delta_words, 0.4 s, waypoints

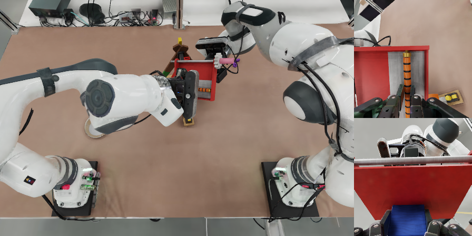R 74 545 326, -46 -21 -86, -84 41 35, 51. L 47 526 303, 55 69 46, -3 57 -82, 10. Camera 934, -1 94 35, 100 1 0

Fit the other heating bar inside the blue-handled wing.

R right 2 tipaway 0 close 40 L left 3 up 1 away 1 ccw 1 tipleft 2 close 10
